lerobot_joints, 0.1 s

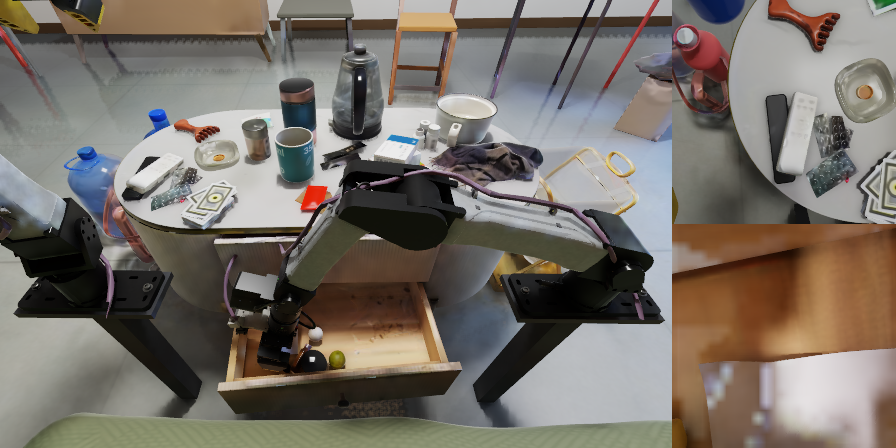R joints 86 168 108 -14 0 -1, 39 131 217, 2 26 -97, 100 -6 0, 87. L joints 13 77 98 -82 7 11, 279 421 773, 49 -2 -87, -1 -100 1, 94. Camera -276 -8 900, 71 1 -71, 1 -100 0
{"right_j1.pos": 85.8, "right_j2.pos": 168.3, "right_j3.pos": 107.8, "right_j4.pos": -14.3, "right_j5.pos": -0.3, "right_j6.pos": -0.7, "right_grip.pos": 92, "left_j1.pos": 12.5, "left_j2.pos": 77.0, "left_j3.pos": 98.2, "left_j4.pos": -82.5, "left_j5.pos": 7.1, "left_j6.pos": 11.2, "left_grip.pos": 100}

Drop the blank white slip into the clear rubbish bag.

{"right_j1.pos": 85.5, "right_j2.pos": 169.2, "right_j3.pos": 108.3, "right_j4.pos": -14.4, "right_j5.pos": -0.1, "right_j6.pos": -0.1, "right_grip.pos": 80, "left_j1.pos": 12.5, "left_j2.pos": 77.0, "left_j3.pos": 98.2, "left_j4.pos": -82.5, "left_j5.pos": 7.1, "left_j6.pos": 11.2, "left_grip.pos": 100}
